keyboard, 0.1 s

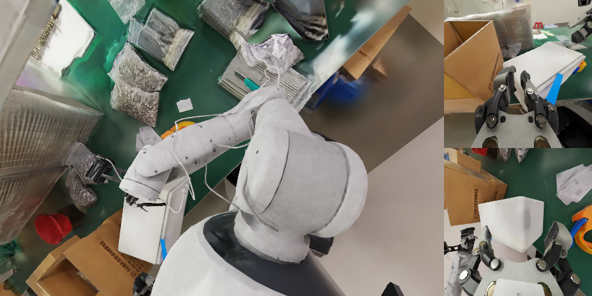R -376 518 -206, -63 68 -37, 19 60 78, 116. L -380 507 -529, -69 7 72, 73 6 68, 9. Camera 749, -20 97 -16, 98 20 0

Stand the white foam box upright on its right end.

R> a1 r1 s2 L> f1 s2 x3
